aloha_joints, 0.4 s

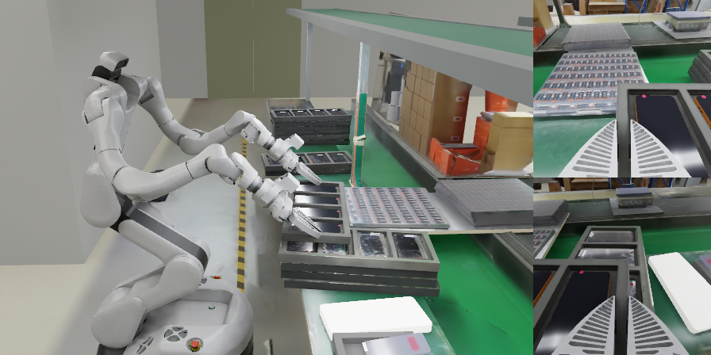R joints -45 -39 -8 -96 59 -61 -22, 595 -355 177, 78 -1 -63, -1 -100 0, 16. L joints 41 3 14 -96 -41 68 41, 605 113 177, 78 -1 -62, -1 -100 0, 16. Base. Camera 551 -1775 878, -8 94 -34, 100 8 0
[0.717, 0.049, 0.252, -1.681, -0.714, 1.187, 0.718, 0.13, -0.782, -0.688, -0.142, -1.669, 1.021, -1.072, -0.384, 0.13, 0.000, 0.000, 0.000]

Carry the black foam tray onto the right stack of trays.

[0.666, -0.051, 0.322, -1.569, -0.674, 1.125, 0.761, 0.00, -0.774, -0.791, -0.137, -1.573, 0.993, -1.021, -0.229, 0.01, 0.000, 0.000, 0.000]
